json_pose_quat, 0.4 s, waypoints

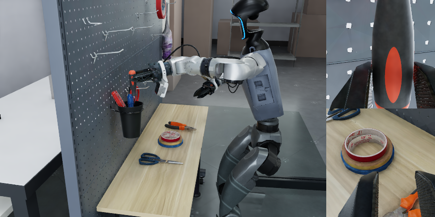R 233 -137 175, 60 71 -36, 76 -65 -1, 24. L 390 333 382, 88 44 -20, -45 89 -4, 24. Camera 45 1294 664, 23 -90 -36, -97 -24 0
{"right": {"position": [0.233, -0.137, 0.175], "rotation": [0.242, -0.750, -0.341, -0.512], "gripper": 0.024}, "left": {"position": [0.390, 0.333, 0.382], "rotation": [0.618, -0.191, 0.751, 0.134], "gripper": 0.024}}

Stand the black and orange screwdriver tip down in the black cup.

{"right": {"position": [0.233, -0.137, 0.174], "rotation": [0.242, -0.751, -0.340, -0.512]}, "left": {"position": [0.390, 0.332, 0.357], "rotation": [0.622, -0.191, 0.747, 0.135], "gripper": 0.000}}
